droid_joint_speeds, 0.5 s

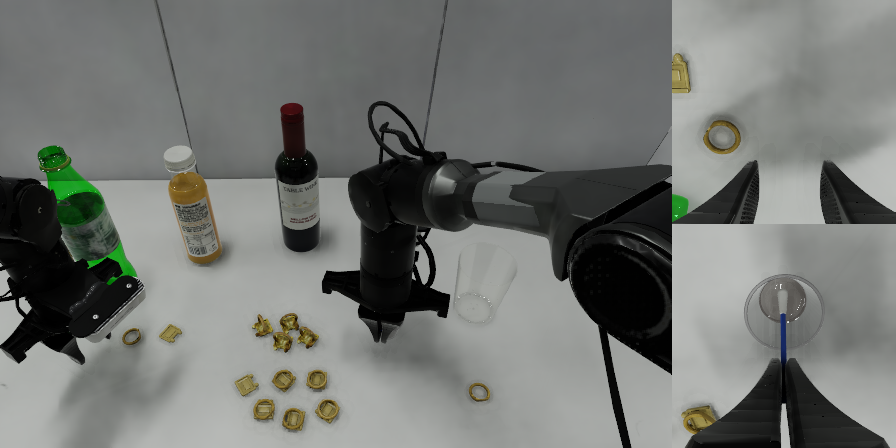R joints 35 125 -87 -1 61 49, 341 -84 46, -3 -2 -100, -27 -96 3, 1. L joints -5 108 -60 0 45 113, 322 277 44, -1 1 -100, -88 47 1, 34. Camera -8 -31 561, 72 1 -69, 1 -100 0

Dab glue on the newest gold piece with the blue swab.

[0.28, 0.00, -0.17, 0.02, 0.12, 0.26, 1.00, 0.00, 0.00, 0.00, 0.00, 0.00, 0.00, 0.66]
